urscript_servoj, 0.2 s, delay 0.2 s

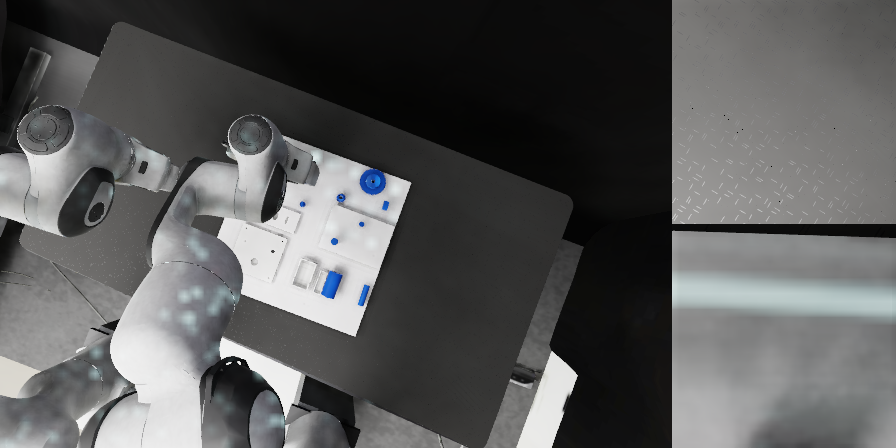R joints 51 46 -23 -104 29 144 54, 559 57 23, 0 0 -100, 3 -100 0, 8. L joints 6 4 -5 -147 0 150 47, 450 268 142, -1 -1 -100, 0 -100 1, 28. Camera 448 -132 910, 4 2 -100, 35 -94 0
servoj([0.8932, 0.8030, -0.4053, -1.8102, 0.4985, 2.5107, 0.9504]) # right
rq_move(228) # right
servoj([0.1134, 0.0653, -0.0793, -2.5640, 0.0028, 2.6263, 0.8203]) # left
rq_move(164) # left

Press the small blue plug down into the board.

servoj([0.8866, 0.8176, -0.4050, -1.7819, 0.4950, 2.4918, 0.9567]) # right
rq_move(100) # right
rq_move(158) # left
